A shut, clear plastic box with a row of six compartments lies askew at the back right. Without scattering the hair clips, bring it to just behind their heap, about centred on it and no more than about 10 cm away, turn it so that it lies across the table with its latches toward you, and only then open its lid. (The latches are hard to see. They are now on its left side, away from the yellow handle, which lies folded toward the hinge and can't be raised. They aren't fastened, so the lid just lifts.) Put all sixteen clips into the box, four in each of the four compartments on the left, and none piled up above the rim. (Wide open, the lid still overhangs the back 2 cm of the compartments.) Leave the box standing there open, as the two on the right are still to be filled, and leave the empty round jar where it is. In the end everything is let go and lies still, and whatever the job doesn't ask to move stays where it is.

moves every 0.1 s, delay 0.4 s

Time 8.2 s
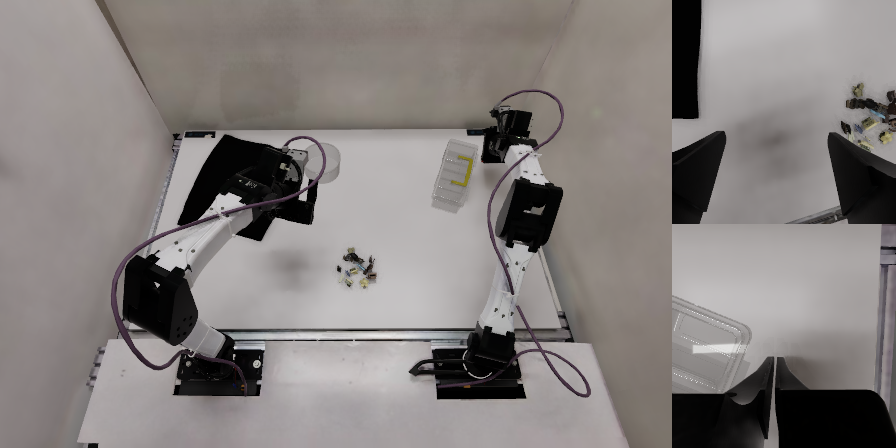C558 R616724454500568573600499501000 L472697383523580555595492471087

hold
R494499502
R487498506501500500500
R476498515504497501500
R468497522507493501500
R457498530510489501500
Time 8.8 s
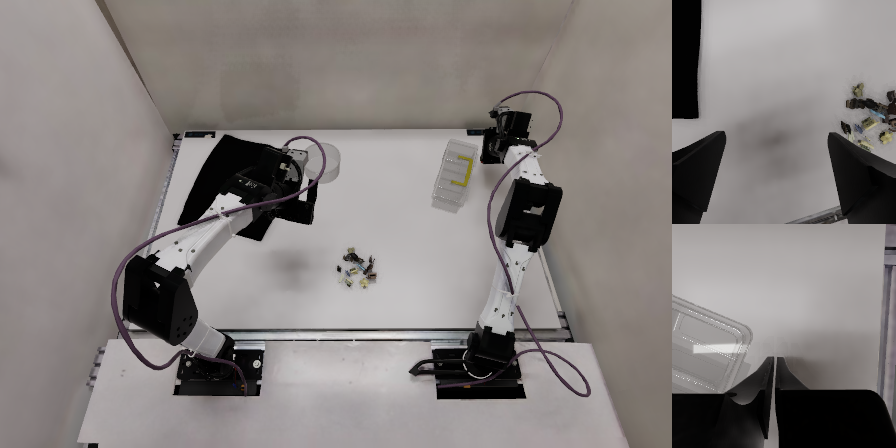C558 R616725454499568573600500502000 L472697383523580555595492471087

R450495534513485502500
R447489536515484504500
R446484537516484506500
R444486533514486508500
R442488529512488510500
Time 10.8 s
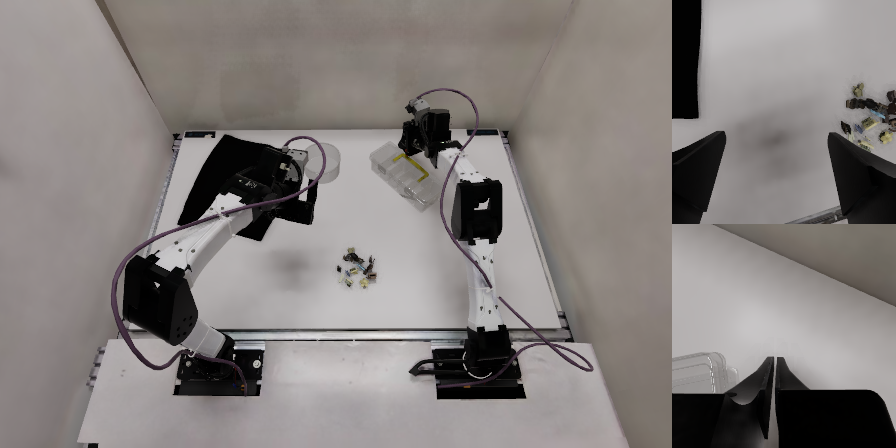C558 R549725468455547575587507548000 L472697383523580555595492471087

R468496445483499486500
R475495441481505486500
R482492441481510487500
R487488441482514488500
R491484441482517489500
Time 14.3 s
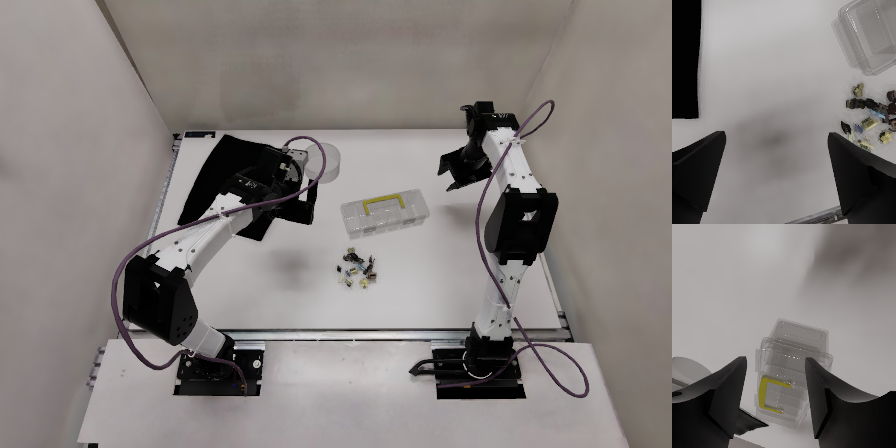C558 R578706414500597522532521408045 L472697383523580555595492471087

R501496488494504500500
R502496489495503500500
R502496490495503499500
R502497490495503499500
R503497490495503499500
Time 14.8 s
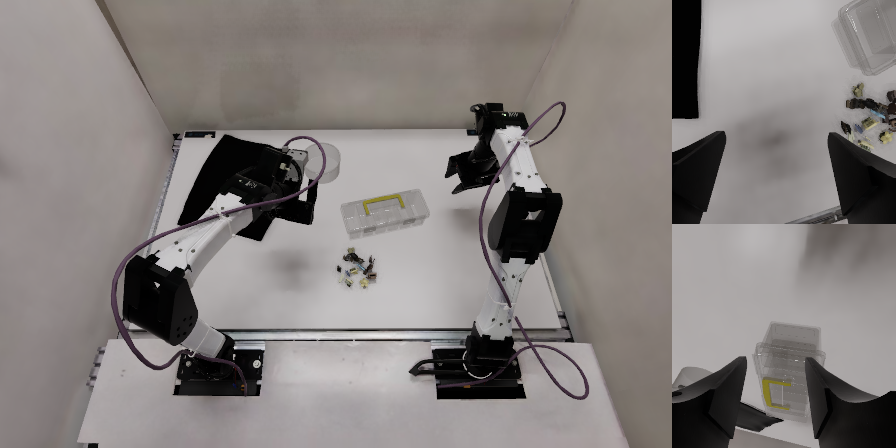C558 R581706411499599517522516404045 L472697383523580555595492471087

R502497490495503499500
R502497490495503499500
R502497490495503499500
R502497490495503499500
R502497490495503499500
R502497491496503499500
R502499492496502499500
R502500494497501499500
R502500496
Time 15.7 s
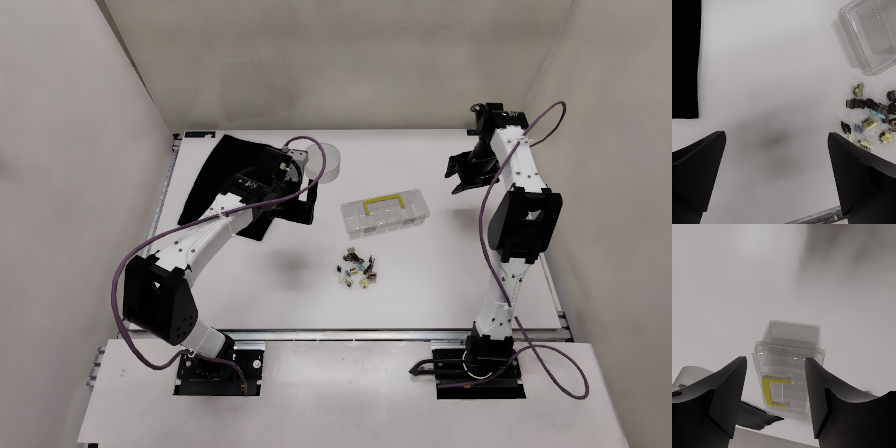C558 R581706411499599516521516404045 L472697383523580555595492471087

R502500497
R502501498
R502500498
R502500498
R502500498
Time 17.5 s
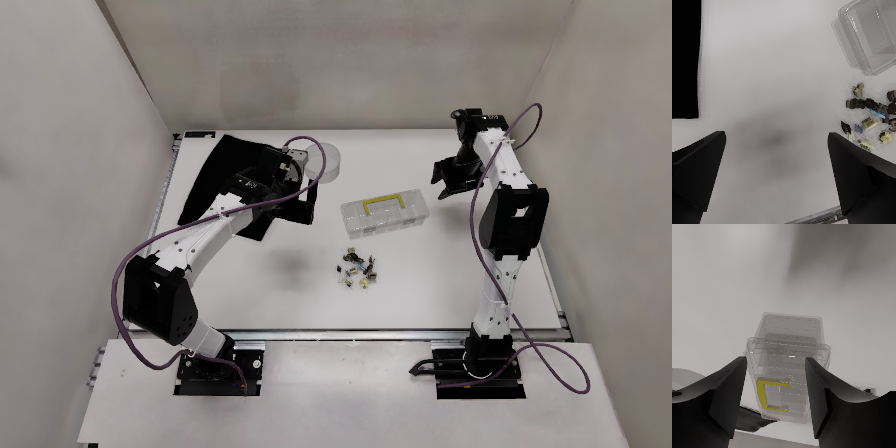C558 R571714410498599510524510403045 L472697383523580555595492471087

R487512506504500499500
R484505502503500499500
R482503499
R479503493501502499500
R478502489501504499500
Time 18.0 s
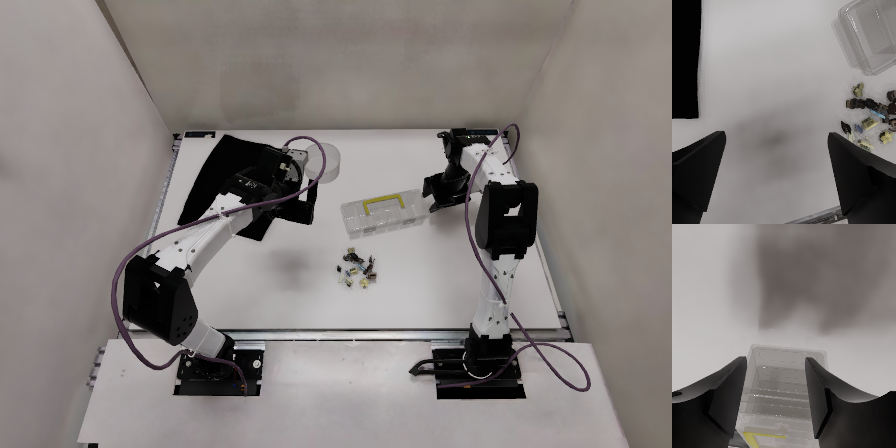C558 R568728410498600510523510403045 L472697383523580555595492471087

R472499485502507500500
R467494483503509500500
R464486484505511500500
R463482487507513500500
R468484489506513500500
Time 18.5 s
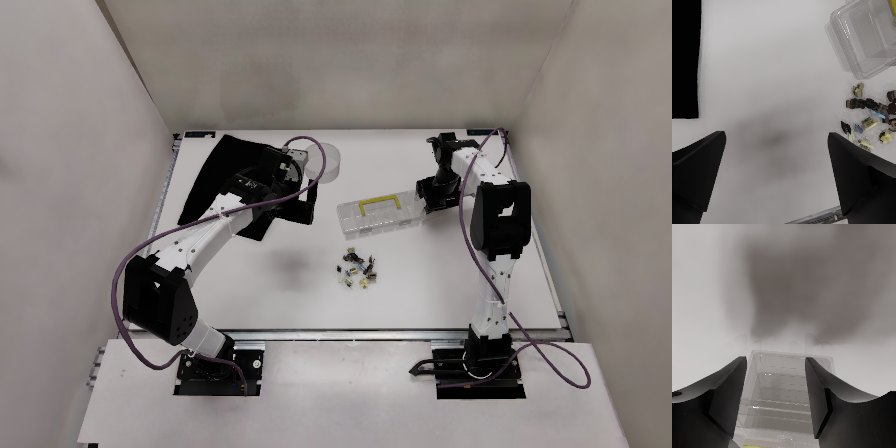C558 R564731409499600509522509403045 L472697383523580555595492471087

R473487489505514500500
R478489491505513501500
R482490491505512500500
R487489495505508500500
R491487499505505501500
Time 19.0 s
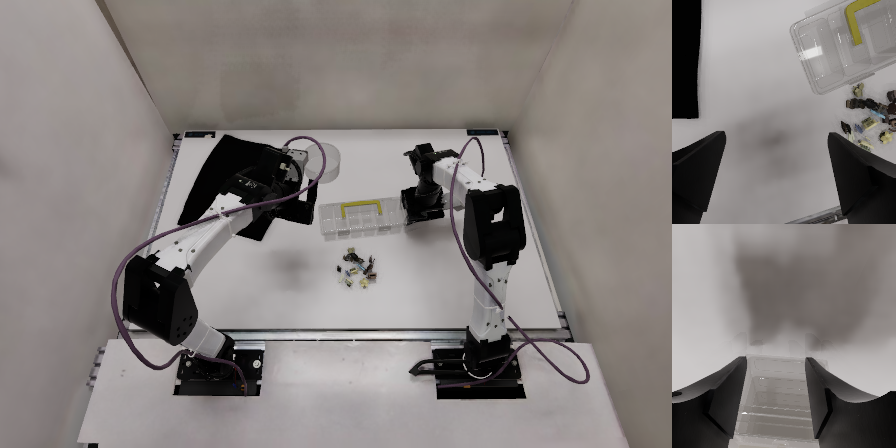C558 R551732401502600508511508401045 L472697383523580555595492471087

R495488501505502501500
R498488501504501501500
R509481500504500501500
R520474500504500500500
R531465498504495498540
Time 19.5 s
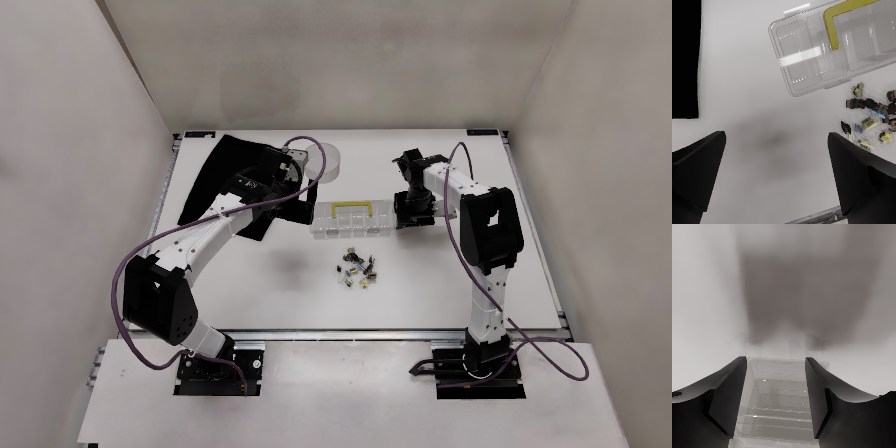C558 R545732398503600508499508400045 L472697383523580555595492471087

R541460497504490495540
R548455493503478489529 L513503503501512505478
R550451492503469483500 L526505506502525510479
R551448491503462480500 L537508510503536514485
R554447489502460477500 L545505512504543515500
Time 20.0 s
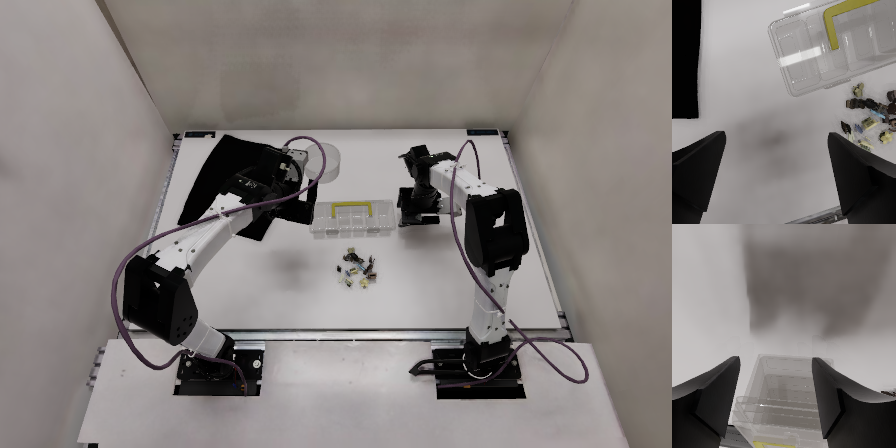C558 R550728400503599511498511401070 L472697383523580555595492471087

R553451487501461477500 L545502511505546515500
R551454486501463478500 L543501509505547516500
R544459487501466480500 L543502508505547516500
R539462489501469482500 L542505506504547516500
R532466493502474484500 L538506504504544516500
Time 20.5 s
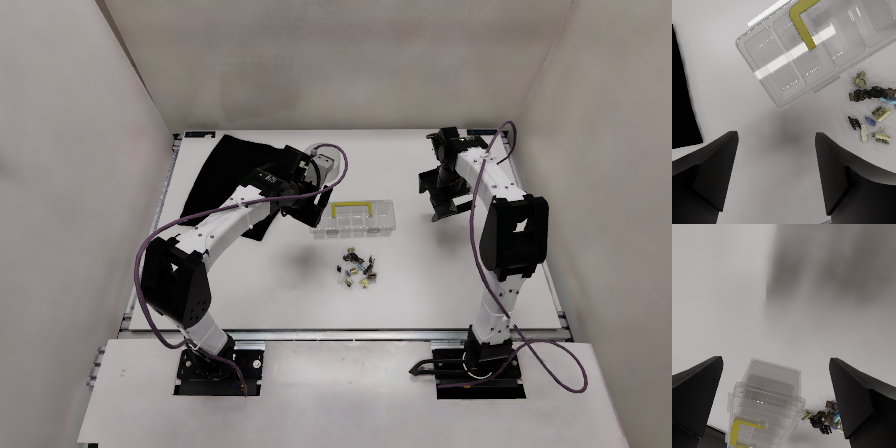C558 R567714400515597517530512405085 L481701386528583548583503445066

R528470495502478486500 L534505502503542515500
R521475496503484489500 L529504500502537513500
R517477498503488492500 L526503500502534511500
R511480499504492494500 L521503498501528509500
R508482500504494495500 L518503497500524508500
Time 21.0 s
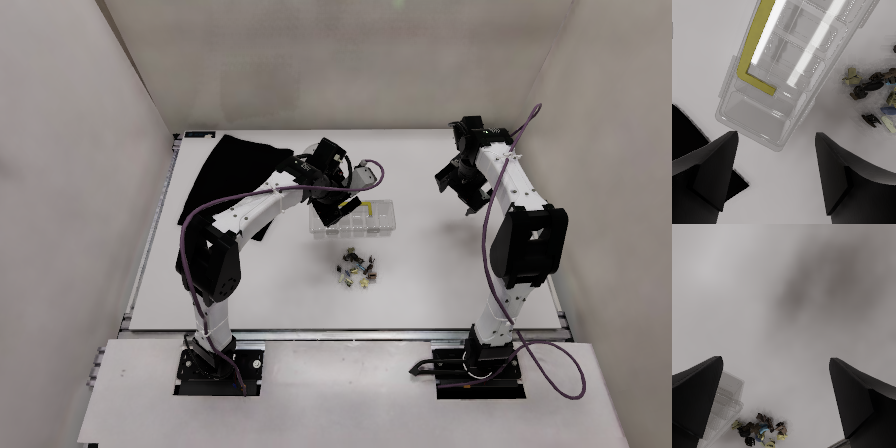C558 R581704396526594523561502421085 L496704391534587536543520412066

R506484500504496496500 L514501496499518506500
R505484500504497497500 L512500496499514504500
R505484500505498497500 L508499494498510502500
R505484500505498497500 L506499494498507501500
R505484500505498497500 L506499495498505500500
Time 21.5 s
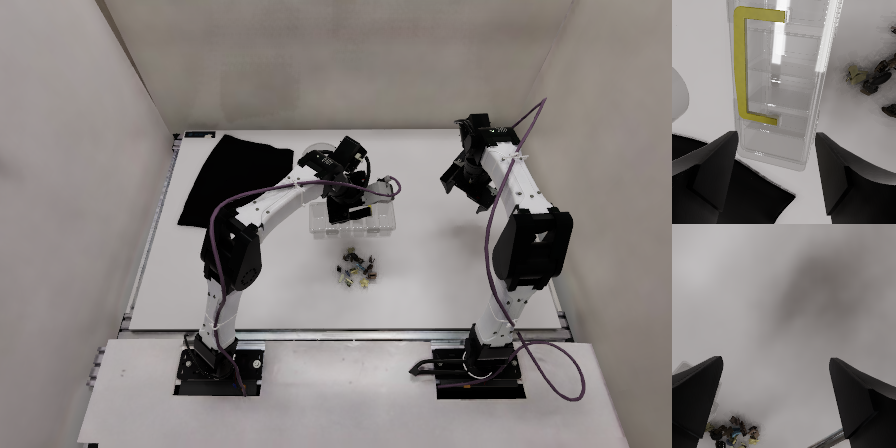C558 R585701395528593524570498428085 L504706393533590528509526404066

R505484501505498497500 L507499495498504500500
R505485501505498497500 L507499496498504499500
R505485501505499497500 L507499496498504499500
R505485501505499497500 L507499495498504499500
R505485501505499497500 L507498496498503499500
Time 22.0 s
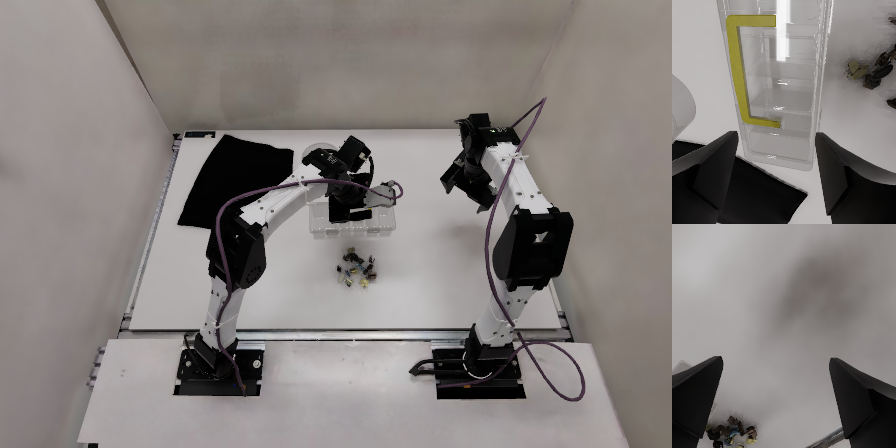C558 R585701395528593525570498429085 L505706393532591525501526404066

R504485501505499497500 L507499496498503499500
R504485501505499497500 L507499496498503499500
R504486501504499498500 L507499496498503499500
R503489501504499498500 L507499496498503499500
R503490501503498498500 L507499496498503499500
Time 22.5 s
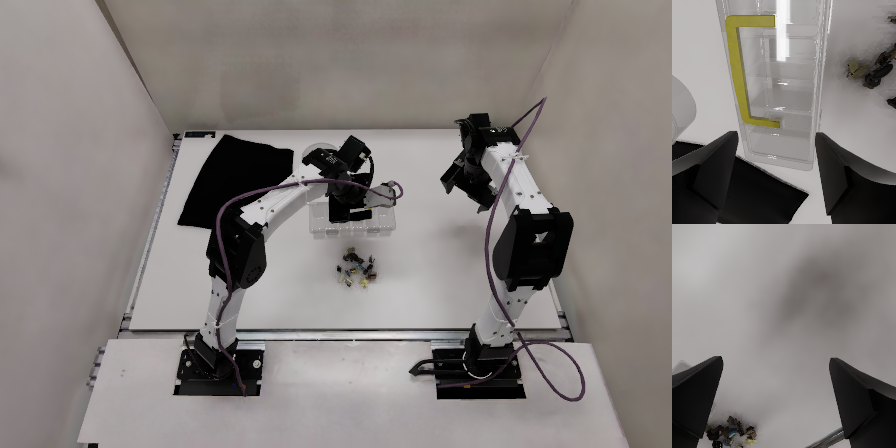C558 R585701395528593525571497429085 L505706393532591525500526404066

R503491501503499498500 L507499496498503499500
R503491501503499499500 L507499496498503499500
R503491501503499499500 L506499496499503499500
R502491501503499499500 L504500496
R502491501503499499500 L501500497
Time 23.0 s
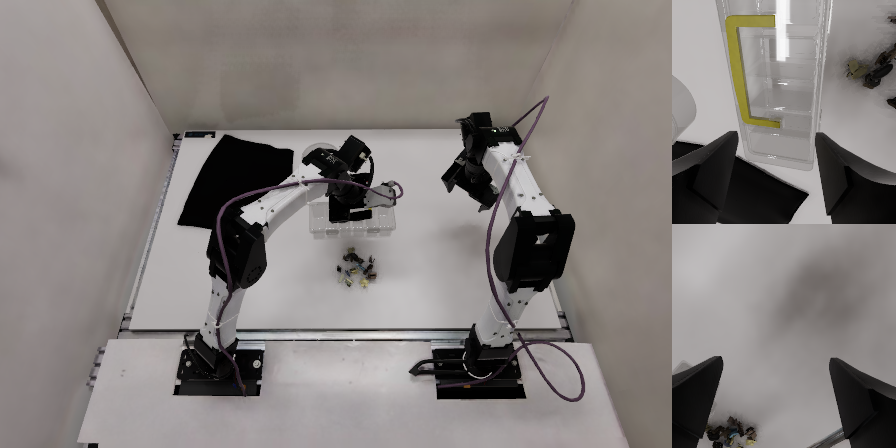C558 R585700395529592526570498429085 L505706393532592525500526403066

R502491501503499499500
R502491501503499499500
R502491501503499499500
R502491501503499499500
R502493501
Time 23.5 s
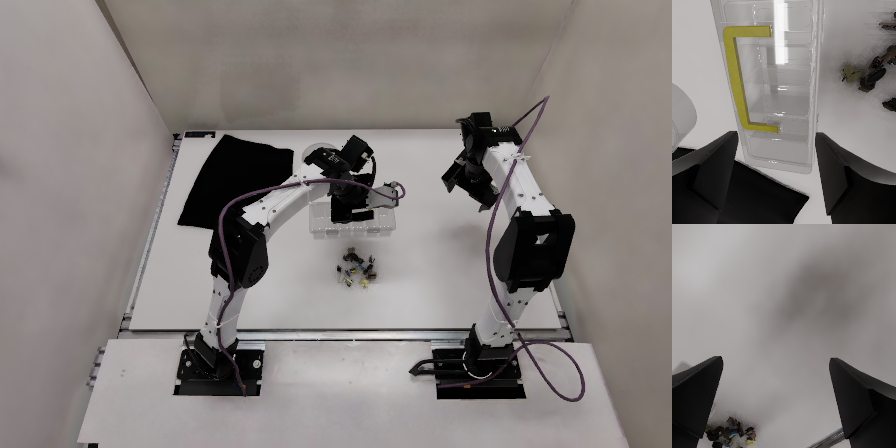C558 R586700395529592526571498429085 L507705392533591523498525403066

R502496501
R501499502
R501500502
R501500502
R501500502 L502501492514498501500
R501500502 L506502485529497501500
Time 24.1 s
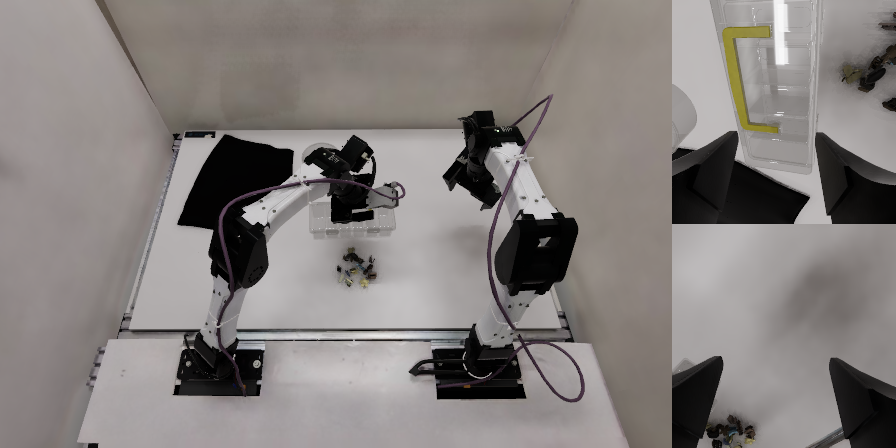C558 R586697395529591528571499430085 L507705392533591523498525403066

R501500502 L510498483543495500500
R501500502 L521480495555494495500
L524477516556492489500
R500500502 L519484527552490488500
R500500502 L513492533540490489500
L508494534532491490500
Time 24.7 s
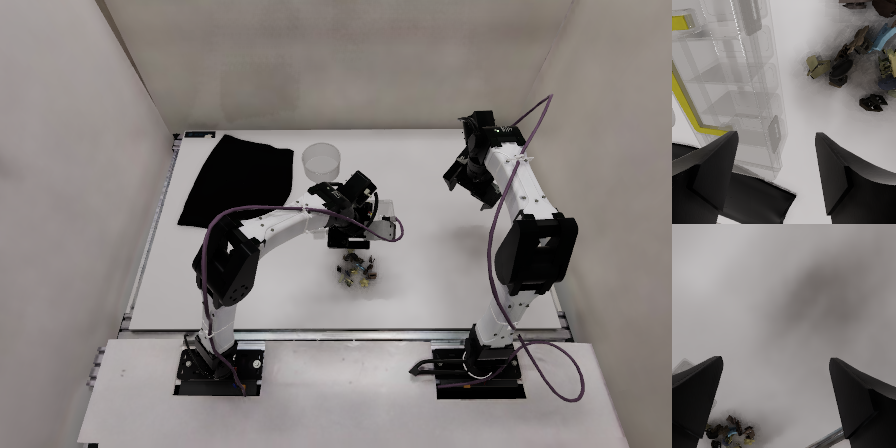C558 R586697395530591528571499430085 L504715381525592530491533406066

L508490532523492490500
L507493524516494492500
L505493517510495494500
L503493513508495496500
L500494511506495497500
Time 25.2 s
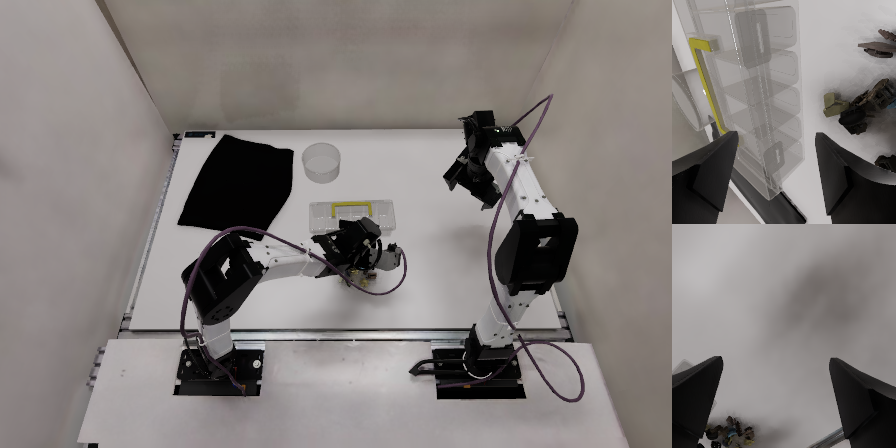C558 R586697395530591528571499430085 L509719381530565570494574433066

L499496510505495498500
L499497509505496498500
L499497509505496498500
L498497508504496498500
L498498508504496499500
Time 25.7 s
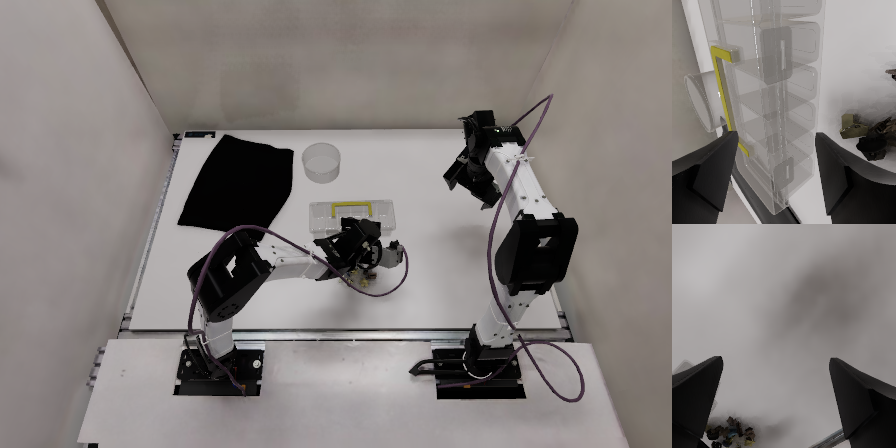C558 R586697395530591529571499430085 L511718384532559574498579439066

L497499508504496499500
L497499508504496499500
L497498508504496499500
L497498507503496499500
L497498507503495499500
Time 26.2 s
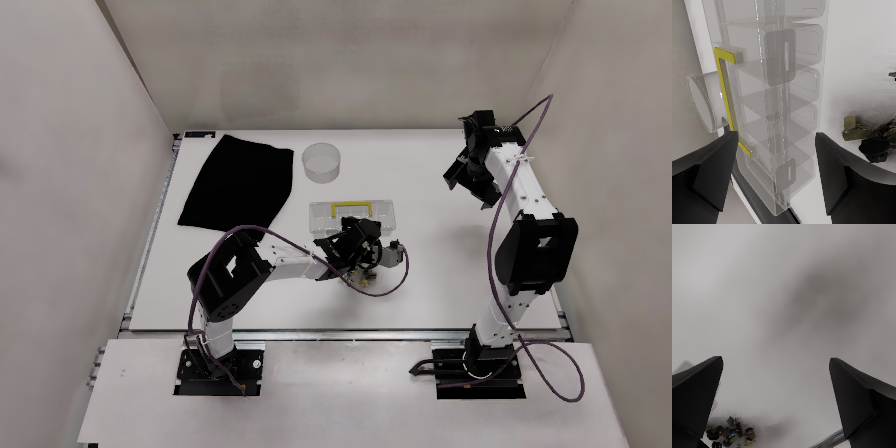C558 R586697396530591529571499430085 L512718384532558575498579439066

L497498507503495499500
L497498508503495499500
L497499507503496499500
L497498508503496499500
L497498508503496499500
L497498507503496499500
L498499507503496499500
L498498507503496499500
L498498507503496499500
L498498507503496499500
L498498507503496499500
L497498508504496499500
L498498507503496499500
L499497506503497498500
L500497504502497498500
L500497504502498498500
L500497504502498498500
L500497504502498498500
L500497508502498498500
L500497513502498498500
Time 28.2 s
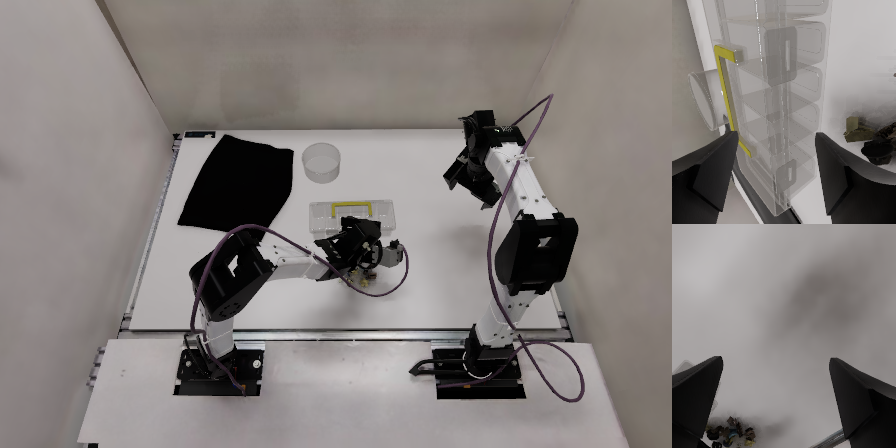C558 R586697396530591529571499430085 L511718385531557576498580440066

L500493515502498498500
L500489517502498498500
L503480515502499497500
L506474513502500497500
L505473510
L503473508
L501470509
L501466510502499498500
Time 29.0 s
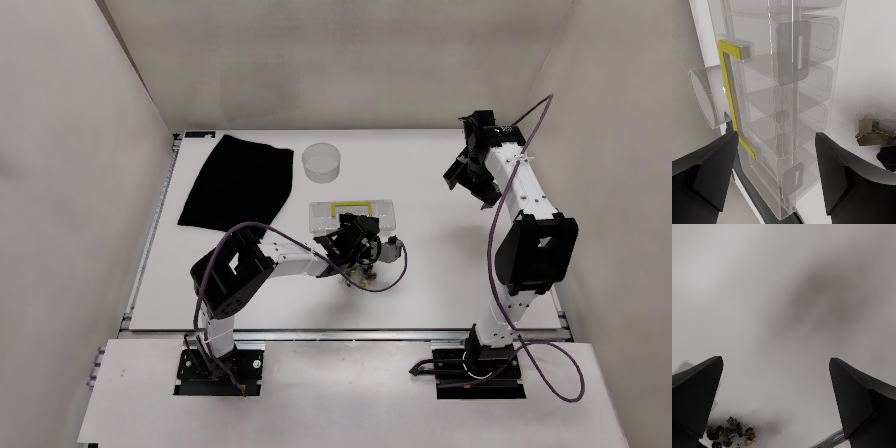C558 R586697396530591529571499430085 L510718388529557577500581441066

L500461513502499497494
L500457515502499496494
L499454520499499495486
L499452525497499495490
L499456530494500495484
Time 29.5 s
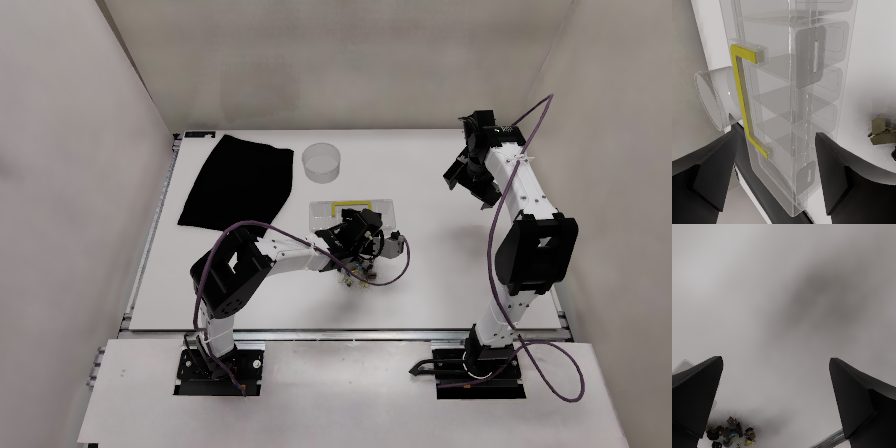C558 R586697396530591529571499430085 L511716389529559576497580440066

L498466532491500496491
L497485531488501498482
L497503529485501501487
L497518526481502502493
L498521524478502502500
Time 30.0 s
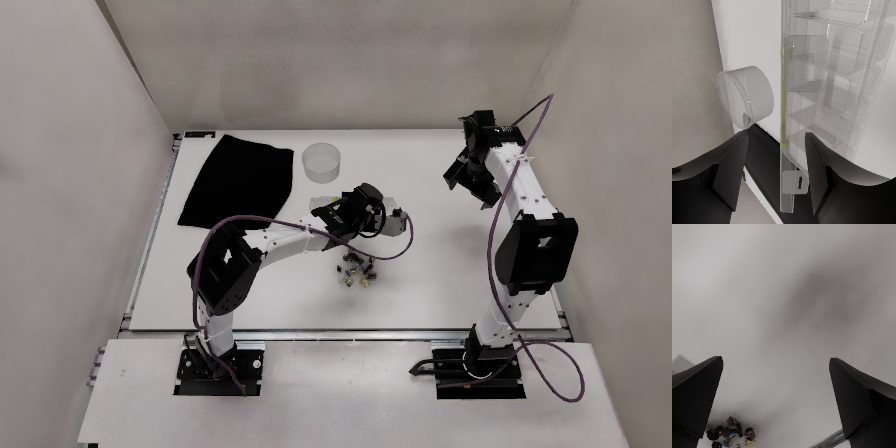C558 R586697396530591529571499430085 L511702398530559575502578437046

L497511516473502500509
L496502507468502498508
L492490486470501498506
L487484466473501498500
L475496445472502498500
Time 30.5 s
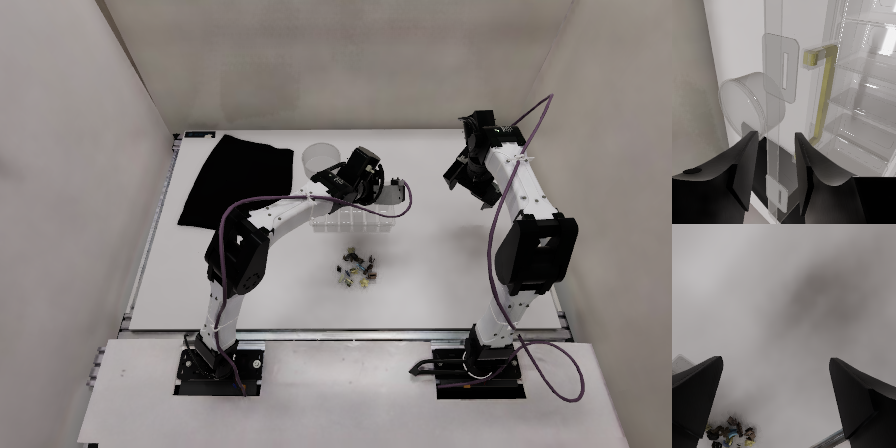C558 R586697396530591529571499430085 L511702412529570565503567426033

L469504439473502496500
L466504441476502493500
L466495449481500491500
L475488463487500490500
L482489470490500490500
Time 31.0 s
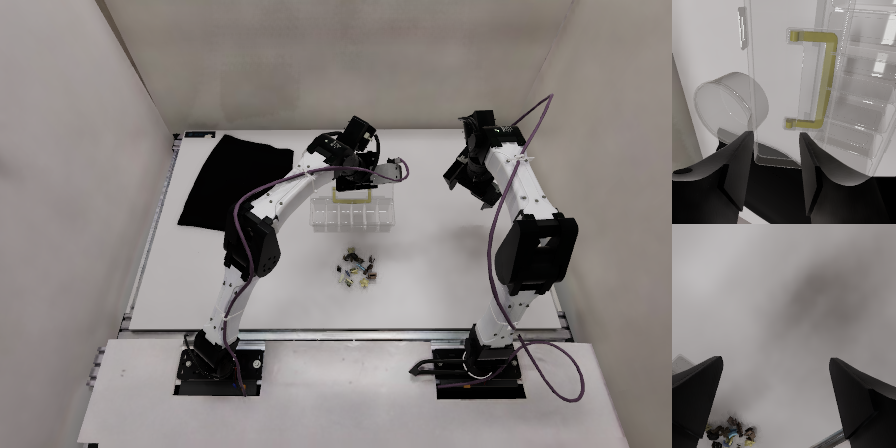C558 R586697396530591529571499430085 L508700411531585542502544410039

L490492475492500492500
L494494480493500493500
L498490488496500494500
L499488491498500494500
L499487493499500495500
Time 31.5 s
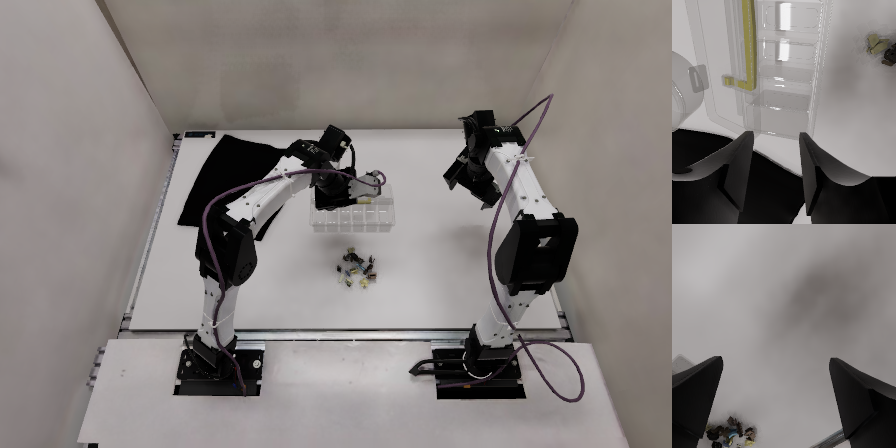C558 R586697396530591529571499430085 L497703397535590525502526403039

L499486493499499496500
L499485495500499496500
L499485495500499496500
L499485495500499496500
L499485495500499496500
